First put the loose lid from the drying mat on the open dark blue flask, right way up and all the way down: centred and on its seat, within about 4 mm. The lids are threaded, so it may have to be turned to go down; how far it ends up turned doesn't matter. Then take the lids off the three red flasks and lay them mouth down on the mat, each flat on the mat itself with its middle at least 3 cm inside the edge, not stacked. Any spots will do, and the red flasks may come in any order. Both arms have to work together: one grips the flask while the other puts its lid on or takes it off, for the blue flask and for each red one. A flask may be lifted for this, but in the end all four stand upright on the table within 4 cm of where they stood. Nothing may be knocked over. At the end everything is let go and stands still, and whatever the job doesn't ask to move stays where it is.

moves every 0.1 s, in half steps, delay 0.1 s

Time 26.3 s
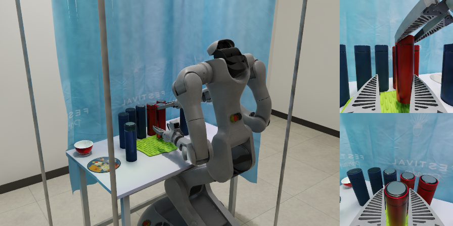C520 R482671737418537544547501588061e610667652 L481698725452500588588500548086e519666571

R477506475500496500490 L481496541500494500491
R489504491 L486498522500500500460
L494500508500500500460
L500504500499500502460
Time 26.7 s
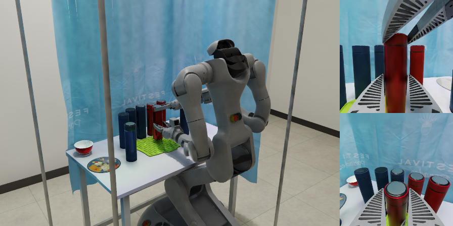C520 R478671733417537542545501589061e610667652 L479697731448500585585500552057e520667579

L501504496499500502460
R500500500500494500490 L500504497499508502460
R500500500500486500490 L500502497499514502490
R500500500500480500490 L498504496500522500490
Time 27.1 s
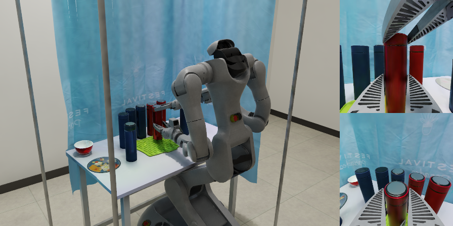C520 R478671733416537539542501591061e610668654 L478697731451499587587500549057e518667577

R500500500501476498490 L500506494497528500490
R498498499501470498490 L497502495499532502490
R500498500500466500490 L498504496499534502490
R500496500502466501490 L497502497499536502490
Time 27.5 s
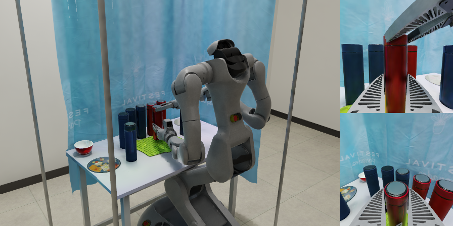C520 R478672733410538523525501597061e614668666 L478697731469500595595499531057e508666571

R500494500502468501490 L496500499499536504490
R500492500502466501490 L496500499499536504490
R502494501500466500490 L497502500500536503490
R500494503500470500490 L497502500500532503490
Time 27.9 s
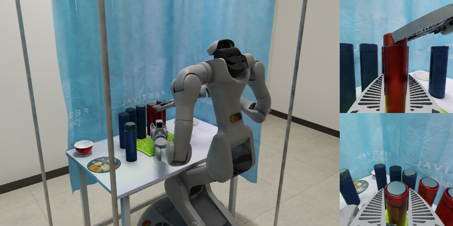C520 R477672733407537501502501600060e617666681 L478697730494500600600499506057e494662569

R500492503502472501490 L496500502499530504490
R500490503502476501490 L499500502497526503490
R502494501500482500490 L499498502500520503490
R502486501500490500490 L500500500500512503490
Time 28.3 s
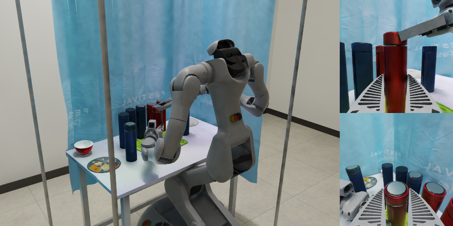C520 R477671733408537485484500599060e617662693 L477698730513500599599500487057e484660572

R500476500
R503474500 L503496500
R503474500 L506498500
R503480500 L506498500
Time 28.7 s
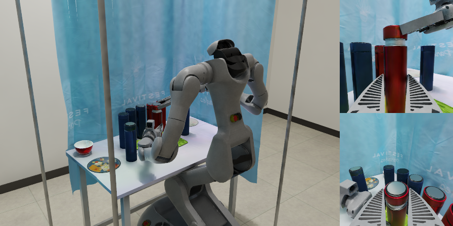C520 R477667733409537483481500598060e616661697 L476698731516500599599500484057e481659573

R503484500 L506498500
R503484500
R504486501
R504486501
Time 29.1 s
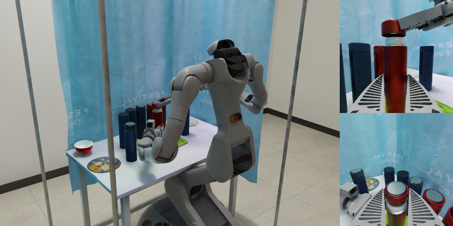C520 R477665733409537482481500598060e615661698 L477697731517500599599501483057e481659573

R504486501
R503490500
R504494498
R504498498
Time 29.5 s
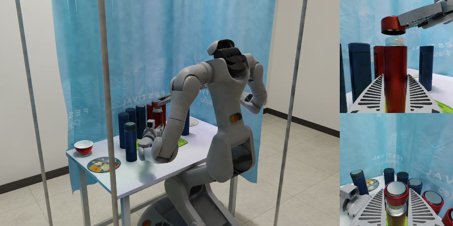C520 R477663733409537482481500598060e614661699 L477697731517500599599501483057e481659573

R504498501
R504498501
R504500501
hold
hold
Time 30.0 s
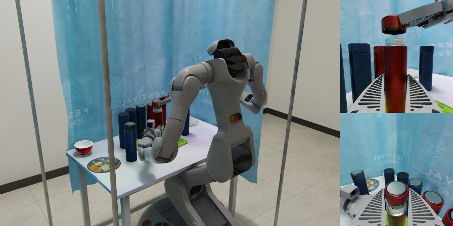C520 R477662733409537482481500598060e615661698 L477697731517500599599501483057e481659573

hold
R514500493500504500490
R526500485500510500490
R541506467498516499490
R554508457497520500490
R561514449497518500490
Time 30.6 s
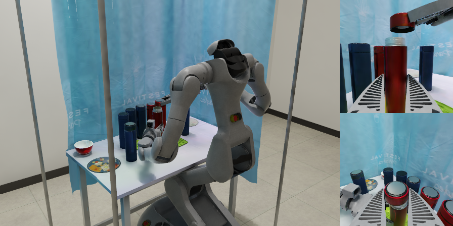C520 R484661730408537491490499599060e621662690 L477697731517500599599501483057e481659573

R562518448498518499490
R561522455498516499490
R561524455498514499490
R558532462498514499490
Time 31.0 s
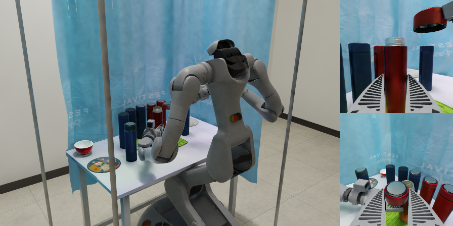C520 R496664721407537501501500600060e632661669 L477697731517500599599501483057e481659573

R555538463497514500490
R547552469498514499490 L507500514
R540560474498514499490 L515500526500502500490
R531568479497512500490 L527498546501504498490
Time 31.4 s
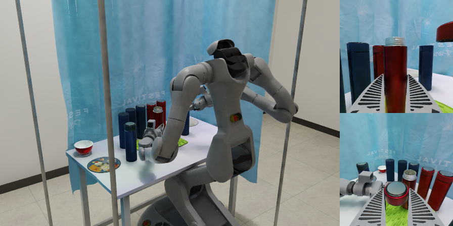C520 R506672715408537510511500599060e643654648 L478698732517500599599501483057e482660575

R524574487498512499490 L532496561500506500490
R514576493500512500490 L536494566
R508574496500510500490 L530492567501504498490
R504574501500508500490 L536492566501506498490
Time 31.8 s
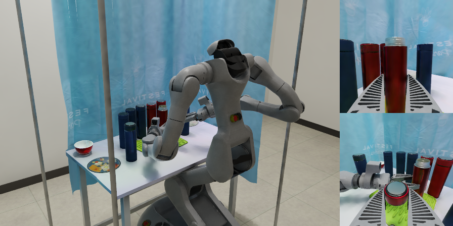C520 R509686712409537517518501598060e646647636 L486698742521501598598501479057e482662583

R500572503500508500490 L534492568502506501490
R492570506501508498490 L536492566502506501490
R484564510503508500490 L534490568501504498490
R472556515 L533490567501504498490
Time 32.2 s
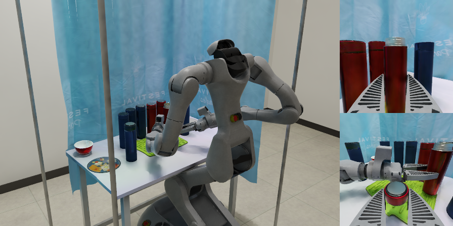C520 R509701712410538521523501597060e643648634 L494699755525501597597501475057e482663595

R463548516 L531492565
R454536521 L527490564
R448530522502502501490 L527488562
R454534521 L520494551
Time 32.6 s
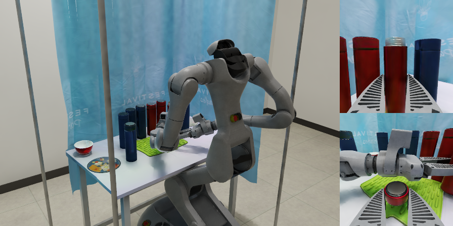C520 R501712714410538522524501597060e637653637 L501699766526501596597500474057e484663607

R465540517 L516498540
R480536512 L509506523
R489530507 L504512511
R495522503 L500512506
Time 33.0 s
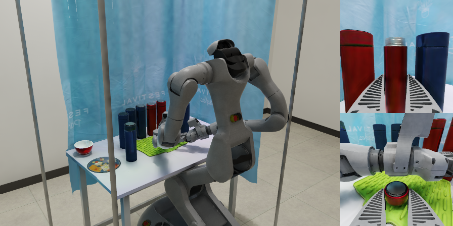C520 R496720716410538523525501597060e631658640 L503701772526501597597500474057e485662615

R496514502 L503508505
R496504502502502501518 L503508505500502500514
R499502502503502500518 L503506503500502500509
R499502502501500498516 L502506501497502500508
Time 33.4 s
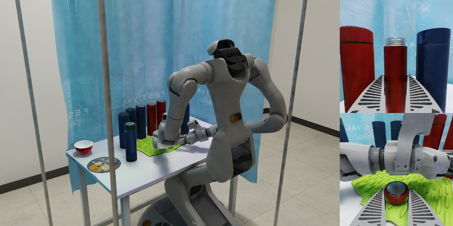C520 R495722717410537523526501597067e630659640 L503703773526500597597501474060e485661618

L503498503
R508492496 L501500496
R519480493 L499504489
R540472487 L495504475
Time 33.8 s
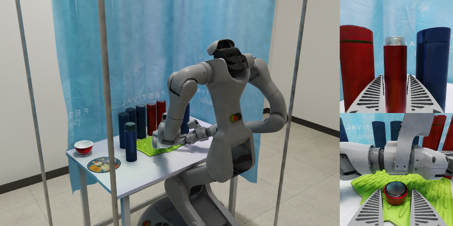C520 R496721717410537524526500597075e631658640 L503703772527500596596501473063e485661617

R552464481 L490504465
R554460480 L485506459498500499505
R551458480 L485506456498500499505
R533448491499500502500 L482506462498498499508
